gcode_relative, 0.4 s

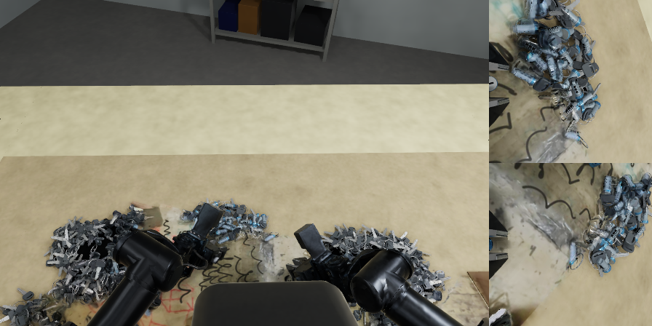R 445 -129 24, 52 38 -77, 58 -82 -2, 17. L 493 83 46, 52 -37 -77, -58 -81 0, 30. Camera -10 26 967, 66 -2 -75, -2 -100 1

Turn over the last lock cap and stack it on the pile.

T1 G91 G1 X1.9 Y5.5 Z37.9 A10.6 B5.6 C-0.4 S11.3
T2 G91 G1 X-4.4 Y-0.5 Z36.7 A-5.2 B-4.3 C-2.7 S29.5
